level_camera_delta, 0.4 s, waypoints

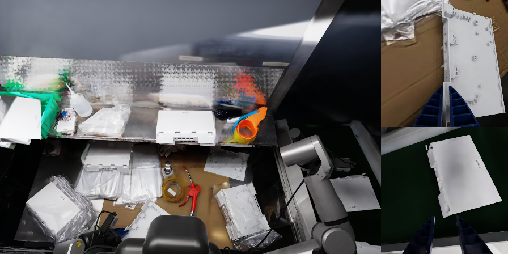R 546 889 295, 65 76 -1, -13 11 -99, 31. L -279 1236 118, 59 75 31, 77 -39 -51, 8. Camera 1269, 2 87 49, 100 -2 0

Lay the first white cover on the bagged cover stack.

R500500500500500500499 L500488499500502499492
